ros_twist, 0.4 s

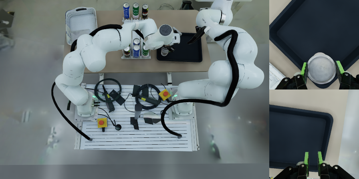R 438 -504 153, 0 0 -100, 8 -100 0, 19. L 364 -257 86, 21 -23 -95, -72 -70 1, 65. Camera -242 6 1151, 24 0 -97, -1 -100 0

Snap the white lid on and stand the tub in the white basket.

right_twist: {linear: {x: 0.000, y: 0.000, z: 0.000}, angular: {x: 0.00, y: 0.00, z: 0.00}}
right_gripper: {position: 0.019}
left_twist: {linear: {x: -0.002, y: 0.002, z: -0.024}, angular: {x: 0.00, y: 0.00, z: 0.00}}
left_gripper: {position: 0.025}
